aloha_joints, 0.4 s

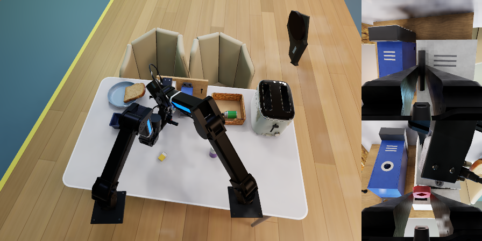R joints 41 136 111 -31 30 39, 504 22 233, 65 -12 -75, 16 99 -2, 28. L joints -23 156 67 74 4 0, 501 27 111, 85 -45 -28, 47 88 0, 11. Camera -191 -28 1101, 54 0 -84, -4 -100 -3
[-0.405, 2.720, 1.175, 1.297, 0.063, -0.008, 0.13, 0.720, 2.368, 1.938, -0.549, 0.528, 0.676, 0.33]

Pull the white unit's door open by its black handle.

[-0.388, 2.709, 1.120, 1.328, 0.078, 0.002, 0.00, 0.712, 2.374, 1.941, -0.523, 0.531, 0.674, 0.00]
